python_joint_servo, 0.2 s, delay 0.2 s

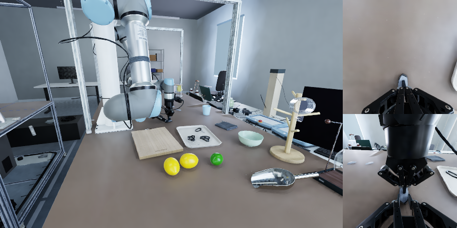R joints 4 -61 83 -50 39 68, 385 -68 17, 81 15 -57, 18 -98 0, 29. L joints -24 -150 -67 -98 -106 -84, 414 -65 25, 0 0 -100, 18 -98 0, 0. Camera 49 -1247 464, 29 91 -31, 95 -31 0
right.servo_j([0.070, -1.069, 1.454, -0.877, 0.677, 1.190])
right.gripper.move(0.029)
left.servo_j([-0.425, -2.610, -1.165, -1.706, -1.855, -1.463])
left.gripper.move(0.000)

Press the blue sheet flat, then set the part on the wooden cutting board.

right.servo_j([0.069, -1.068, 1.453, -0.881, 0.681, 1.189])
right.gripper.move(0.000)
left.servo_j([-0.423, -2.603, -1.158, -1.722, -1.853, -1.469])
